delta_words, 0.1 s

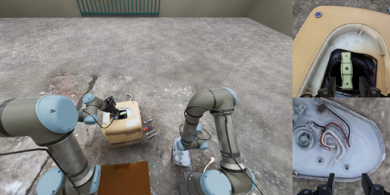R 421 1129 422, 0 100 0, -12 0 99, 46. L -215 853 567, 49 84 23, 43 0 -90, 40. Camera 1191, 2 75 66, 100 -3 0

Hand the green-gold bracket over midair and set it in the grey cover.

R right 0 tipaway 0 open 1 L right 6 down 14 away 2 tipaway 0 open 1
